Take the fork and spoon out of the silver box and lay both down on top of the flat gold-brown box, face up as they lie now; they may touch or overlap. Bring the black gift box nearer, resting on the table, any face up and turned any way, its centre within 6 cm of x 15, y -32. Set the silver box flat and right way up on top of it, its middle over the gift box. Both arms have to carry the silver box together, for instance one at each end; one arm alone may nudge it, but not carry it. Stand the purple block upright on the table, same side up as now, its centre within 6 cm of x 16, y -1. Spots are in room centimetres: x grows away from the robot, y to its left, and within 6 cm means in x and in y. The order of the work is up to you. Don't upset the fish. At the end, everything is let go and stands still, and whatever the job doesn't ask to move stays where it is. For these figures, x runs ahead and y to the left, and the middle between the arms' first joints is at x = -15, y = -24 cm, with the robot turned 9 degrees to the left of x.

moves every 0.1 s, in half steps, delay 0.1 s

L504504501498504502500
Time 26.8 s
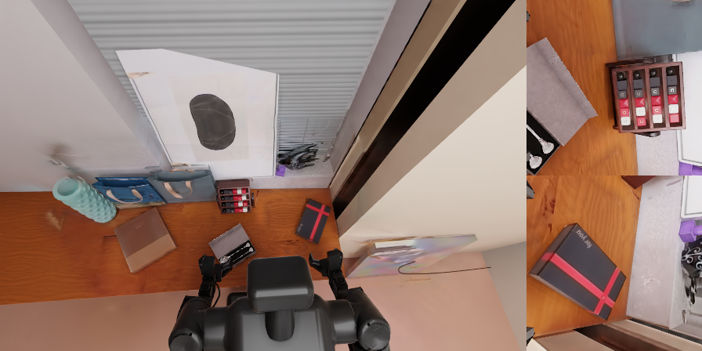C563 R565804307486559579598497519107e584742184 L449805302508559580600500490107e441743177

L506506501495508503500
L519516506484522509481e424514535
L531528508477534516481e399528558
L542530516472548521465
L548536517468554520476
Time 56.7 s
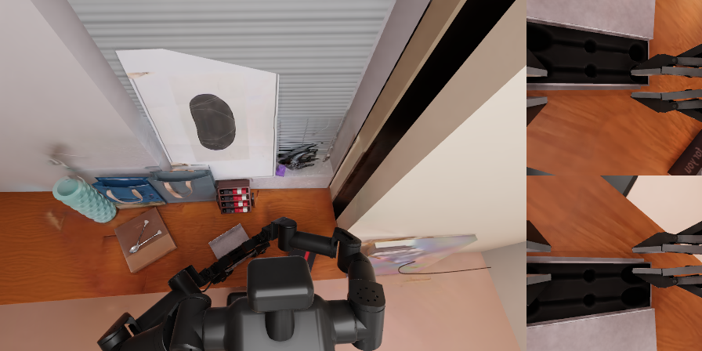C563 R483834306456585471445500583022e579752290 L458835289544585529555500417020e392738218

R500508498500502500478 L499506504500500500479
R501504496500502500478 L500502502500500500479
R501500496498500500488 L500500502500502500488
hold
hold
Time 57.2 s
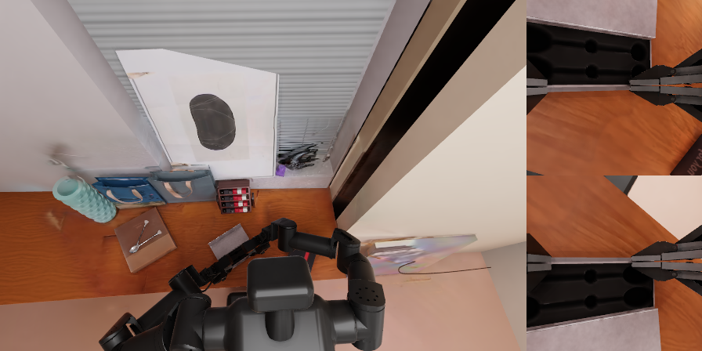C563 R483836306456585471445500584002e579753290 L458836290544585529555500416002e392739218

hold
R500484500 L498484502
R500470500 L498470500
R500444502 L500446502
R500430502 L500430502
R499440506 L499440504
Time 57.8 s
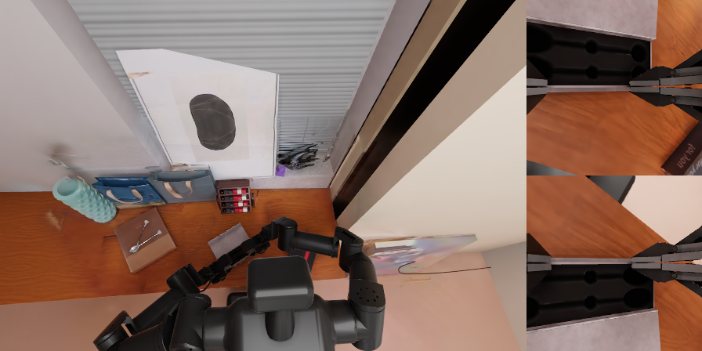C563 R483828306456585470446501584002e581751291 L458829289544585528555499416002e390735219

R499458504 L498458502
R500480500 L500480498
R500492502 L500494500
hold
hold
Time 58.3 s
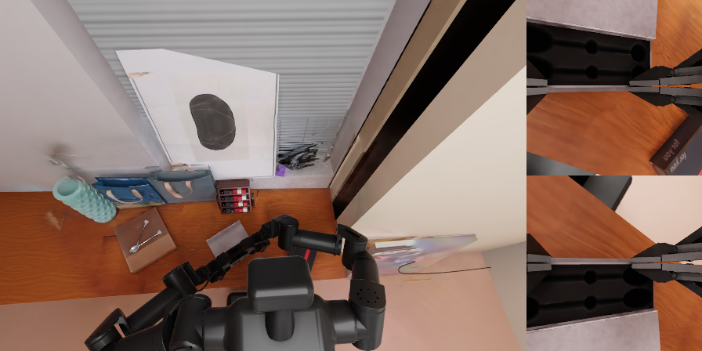C563 R483822306456585471445500584002e584749292 L458822290544585529555500416002e387731219

R513498498502502500499 L510498500
R523498496502504500499 L520498500500504500499
R549498491500510500499 L543498498500510500499
R570496487500514500499 L563496500500514500499
R597496482500520500499 L587494500500518498499
R614496481500522500499 L602494501500520498499
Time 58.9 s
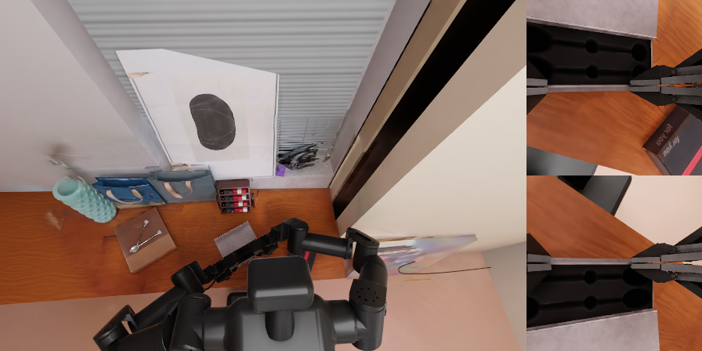C563 R494821303453585475452500588002e595748287 L468821289546585525548501412002e391737222

R622498478500524498499 L611494503500522498499
R619498482500524498499 L611492505500522500499
R621500484500524498499 L613494507500524500499
R623500486500524498499 L614494511500524498499
R622502488500524498499e580442423 L615496514500524498499
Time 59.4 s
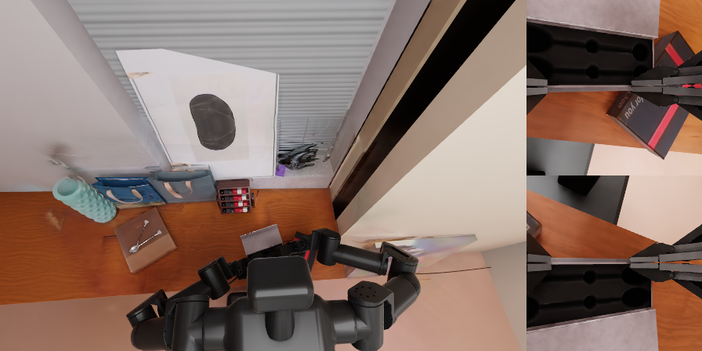C563 R523819298449585484470500596002e620739272 L494821289550585516530500405002e404754235

R622504490500524498499e568436429 L615496516500524498499
R620506490500524498499 L615498518500524498499
R618506492500524498499 L612498519500524498499
R599508494500520498499 L597500516500520500499
R583512493500516498499 L581504515502516500499
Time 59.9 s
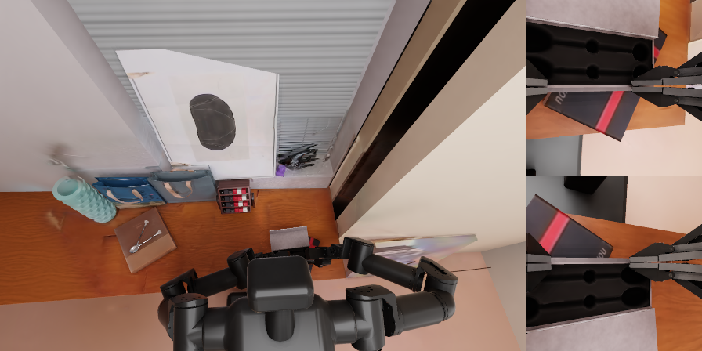C563 R551820296447584495490500600002e636723257 L521821293552585505510500401002e422763253

R554518496500510498499 L553510508502510500499
R531524498 L532516504
R514522499 L514516501
R509518498 L508514500
R507512497500500500519 L504506499500500498519
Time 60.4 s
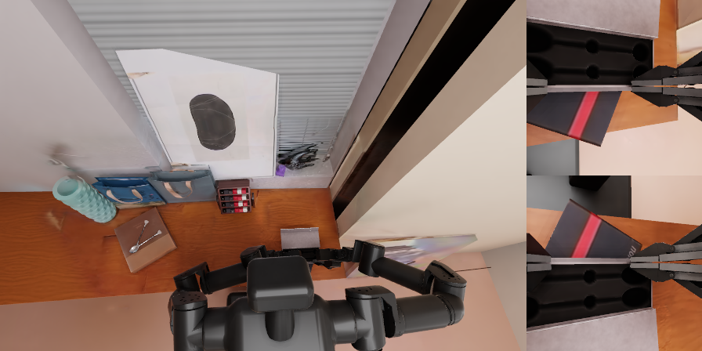C563 R561823295447585498496500600002e638718255 L531824294552585503504500400002e431765260

R504508499498500500519 L504502499500500498519
R502504498498500500515 L500500500500500500515
L500500502
hold
hold
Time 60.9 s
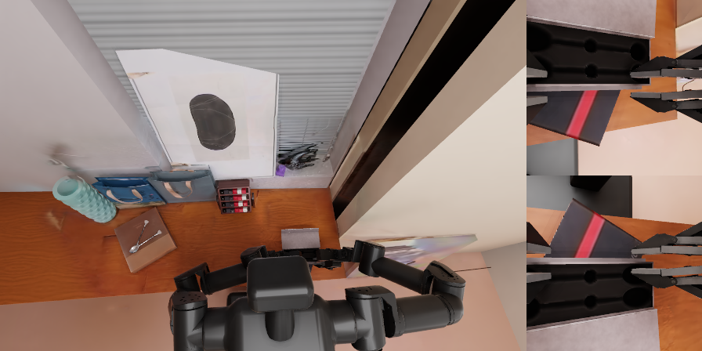C563 R561824295447585498496500600019e638718255 L531825294553585502504500400019e431765259

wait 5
R498478498 L500478502
R498456498 L500456502
R494430519504508503500 L482436501500498498500
R489416537505516505500 L458430494500496498500
R472428574512540512505 L408458489500490500500
R458446604515560519505 L377486485500488500500
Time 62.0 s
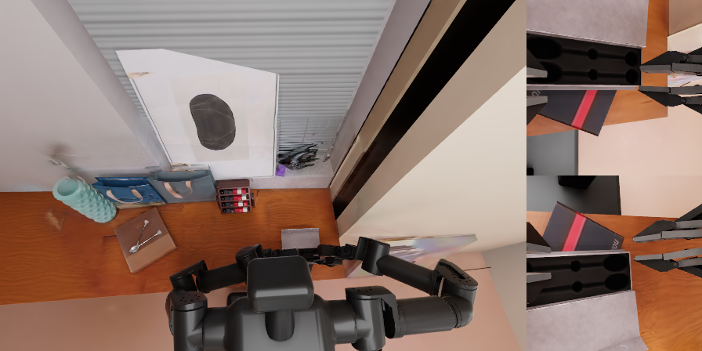C563 R559811300444583505508499600020e640711254 L525813293553585503506500400019e425762259

R452456613514568523507 L351508478500484502500
R447454620516570525505 L346506475500484502500
R445456620516568525507 L343506468498484502500
R445458622516568525505 L343506470497484504500
R445464622516568525506e450610515 L343508470497484504500
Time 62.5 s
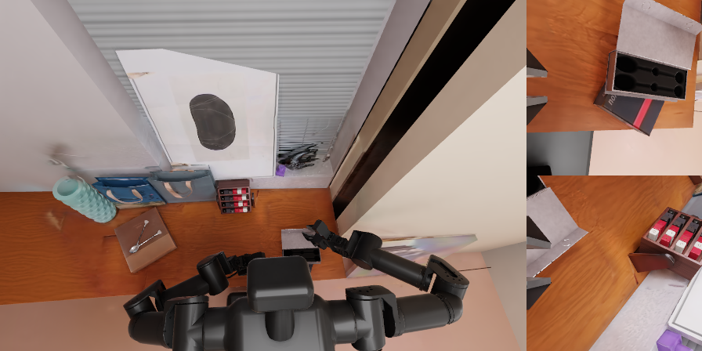C563 R547799330447567552566495575029e636720257 L491811289553584511519501402019e397746240

R445468622518566526500e428628515 L343508470499484504500
R446480624519554520500 L337510469497484506500
R445486630520544514500 L338512465495486507500
R447486639521542510500 L345514467496490509500
R447488641521542508500 L356514463494494509500
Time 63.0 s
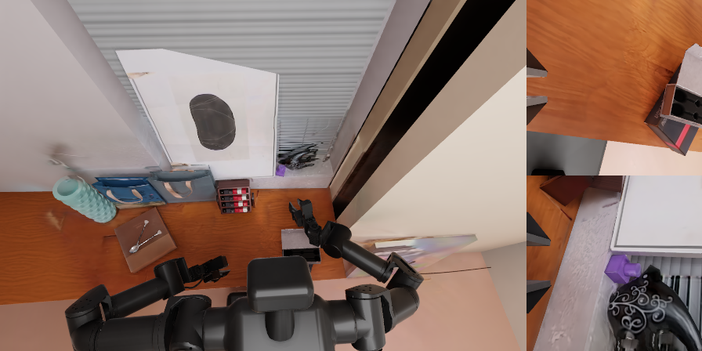C563 R535794363473548583595498532034e616747265 L455811286552583520535501406019e378706236

R452492635517532507500 L398512467495496507500e512418563
R456496628511522506500e373534558 L438506482497496506500
R472496594506512501500e411516542 L471502491
R482498562 L481502494
R498498530 L492500499
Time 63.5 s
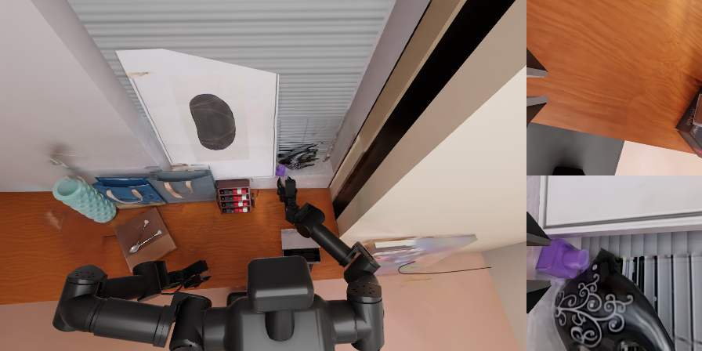C563 R524793392490538592599500511034e589758278 L437812281549585520538500407019e379687250

R502496513
hold
hold
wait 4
R495502517500496500500
R488506532500494500500
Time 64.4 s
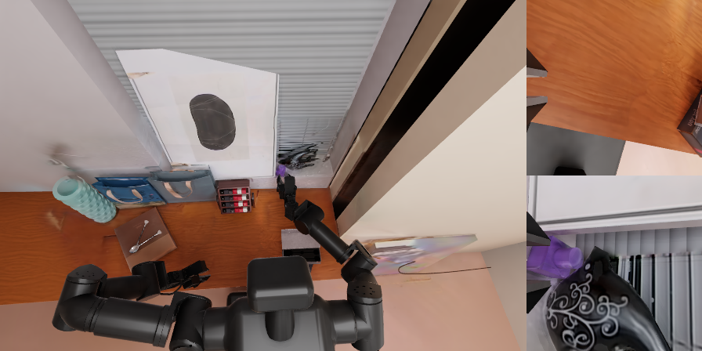C563 R524793395490538592599500511034e586758280 L436812281548585520538500407019e379687251

R488504541
R488504541500498500500
R492502533
R497500528
R496500520
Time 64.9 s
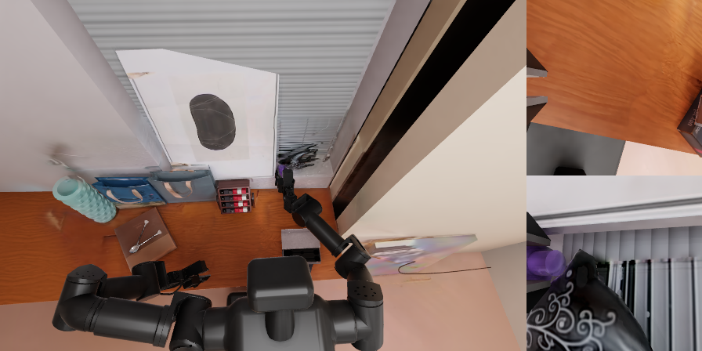C563 R522794404487538592599500514034e581756286 L436812281548585520538500407019e379687251

R497500514
R499500506500500500466
R500500502500500500466
R500500500500500500474
R500500500500500500474
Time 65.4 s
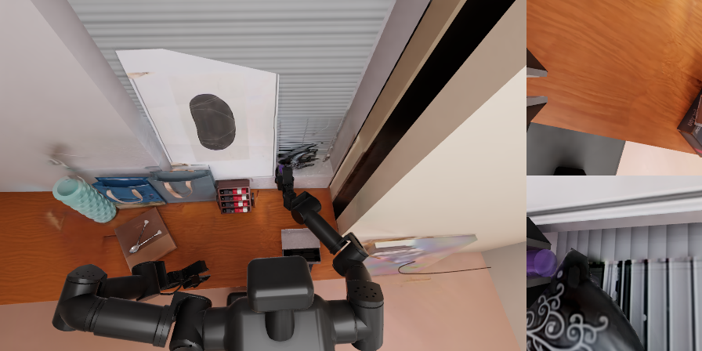C563 R522794406487538592599500514026e579755287 L436812281548585520538500407019e379687251

R500500500500500500474
R503496486
R507492473
R515494452
R522496437
R519498444
R512502457
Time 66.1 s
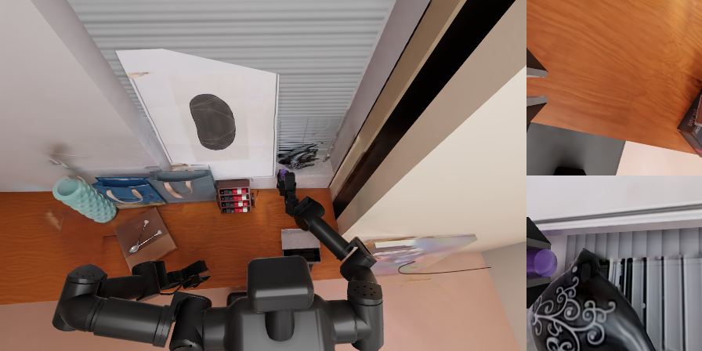C563 R524792397487537592599500514026e586757282 L436812281548585520538500407019e379687251

R506502479
R504504491
R502502498
hold
R504502499
R504502499
hold
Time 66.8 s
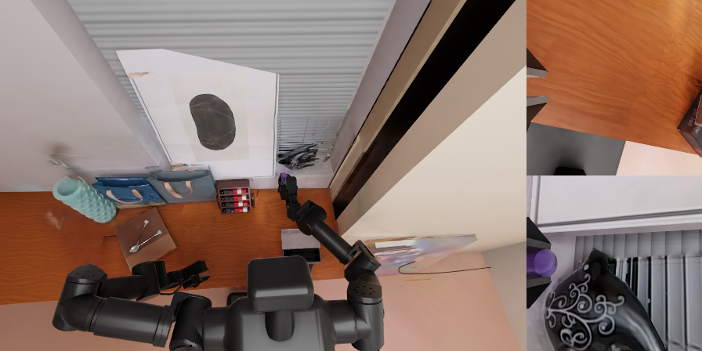C563 R525792393487538592599500514026e589757279 L436812281548585520538500407019e379687251

hold
hold
R494500489500498500490
R488500477500496500490
R468504441500490500490
R454508410500486500490
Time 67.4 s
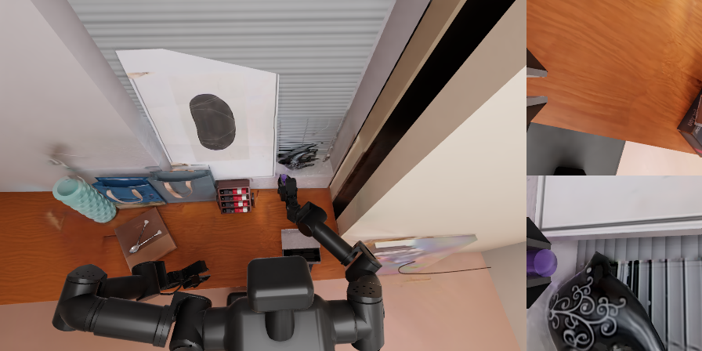C563 R523791390485537592599500516026e591758277 L436812281548585520538500407019e379687251

R440512385498482500490
R436510374498482500490
R428514373500480500490e507522440
R424520376498480500490e497524440
R413528380496480501490
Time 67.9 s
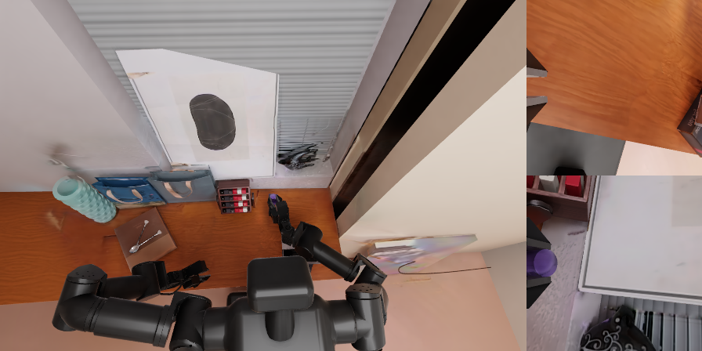C563 R509793362472537589595499530026e595762266 L436812281548585520538500407019e379687251

R405528387498480502490
R399536398500480502490
R394542405500480502490
R393550409498480500490
R393552409498480500490e436522470
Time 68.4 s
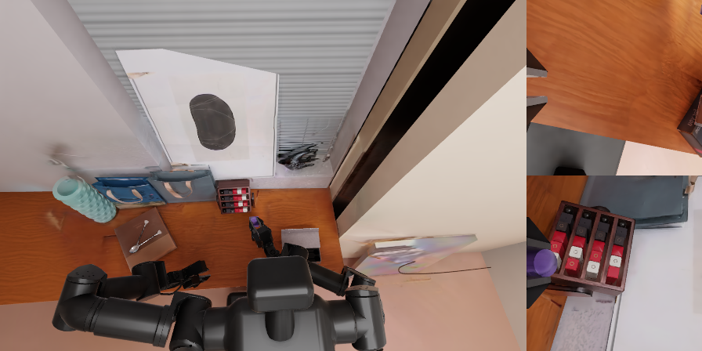C563 R485801337458537583589499546026e587767257 L436812281548585520538500407019e379687251

R407574423498486502490e429520466
R423600433498492502490
R450606452
R464594465
R483564485
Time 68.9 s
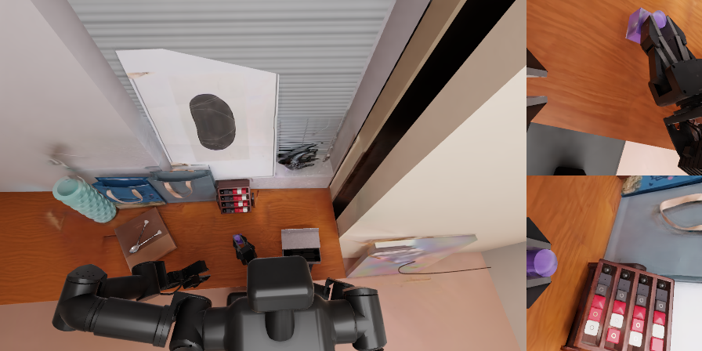C563 R467821321451537579585500553026e571771251 L436812281548585520538500407019e379687251

R490542490
R496522497
R496516497
R496506499500500500520
R496502499500500500520e500498512
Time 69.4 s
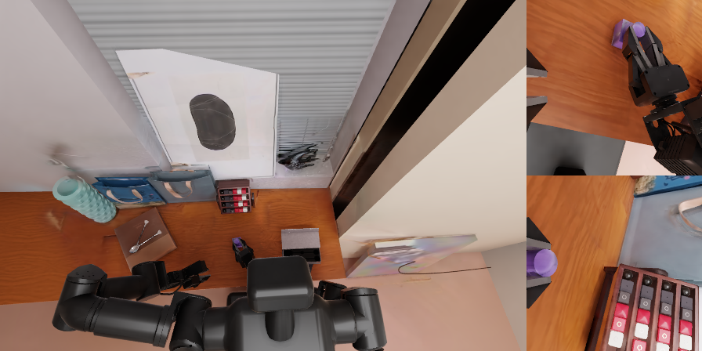C563 R465830320451538579585500553027e565771250 L436812281548585520538500407019e379687251

R496498499500500500518e502498513
R498498500500498500505
hold
hold
hold
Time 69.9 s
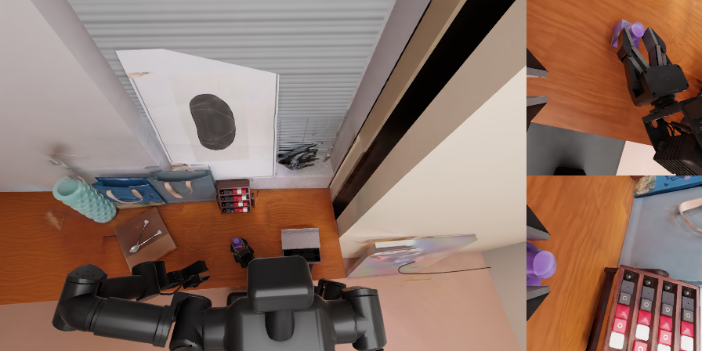C563 R465830320451538579585500553045e565771252 L436812281548585520538500407019e379687251

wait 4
R506486491
R512472482
R521450465
R527434452
R522446461
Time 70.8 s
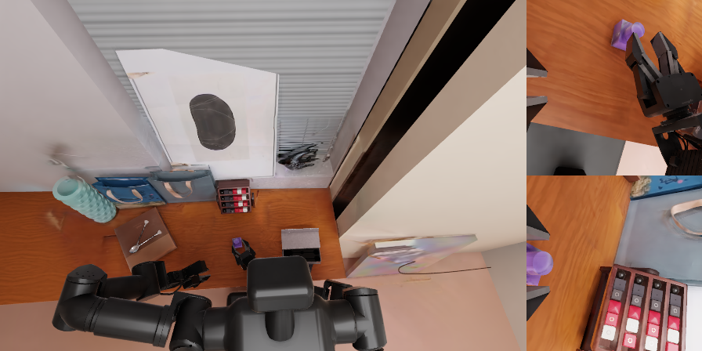C563 R468822316451538579585500553045e572771250 L436812281548585520538500407019e379687251

R513466474
R507486487
R501496492
hold
hold
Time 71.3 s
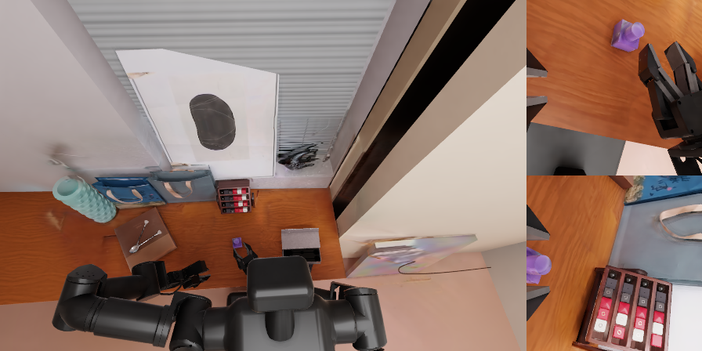C563 R470816311451538578585500553045e578770248 L436812281548585520538500407019e379687251

hold
hold
hold
hold
hold
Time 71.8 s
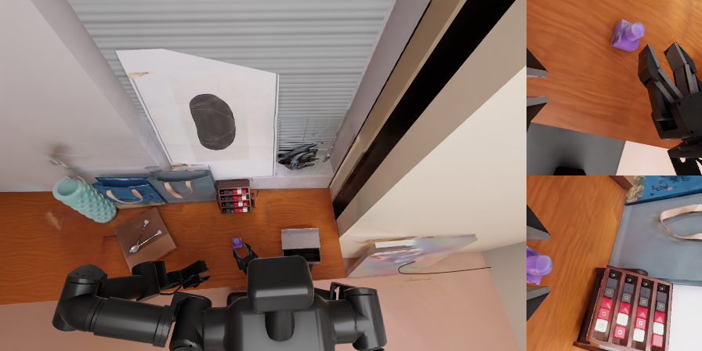C563 R470816311451538578585500553045e578770248 L436812281548585520538500407019e379687251

hold
hold
hold
hold
hold
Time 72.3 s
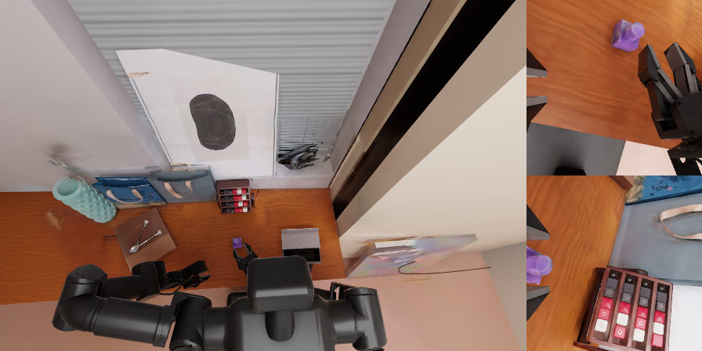C563 R470816311451538578585500553045e578770248 L436812281548585520538500407019e379687251

hold
hold
hold
hold
hold
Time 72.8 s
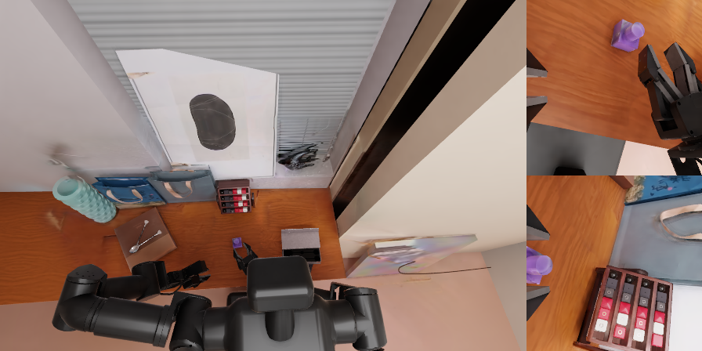C563 R470816311451538578585500553045e578770248 L436812281548585520538500407019e379687251

done
